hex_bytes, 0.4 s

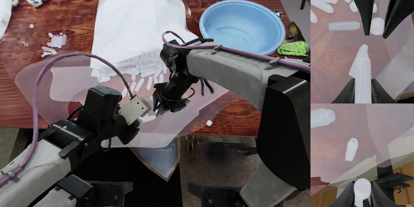R -4 489 196, -46 84 -29, 52 0 -85, 17. L -71 482 163, 44 80 40, 65 2 -76, 16. Camera 574, -2 91 42, 100 3 0

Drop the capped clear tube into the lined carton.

800800800800800800FCA82581582A7777F088BFB4
